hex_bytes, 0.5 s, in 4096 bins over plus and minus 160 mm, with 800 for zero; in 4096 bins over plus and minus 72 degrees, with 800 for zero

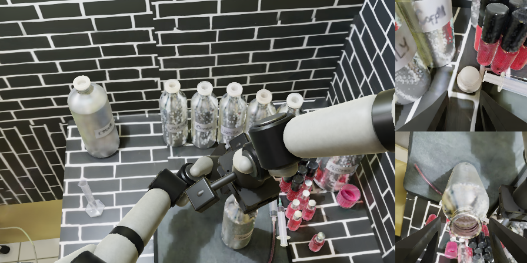R 85 704 331, 0 100 -1, -45 1 89, 52. L 130 868 484, 84 47 26, 30 0 -95, 33. Camera 904, 0 83 56, 100 0 0

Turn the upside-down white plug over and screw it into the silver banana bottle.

7F68EA5868057FD7FC6B87FF811937800800800A40
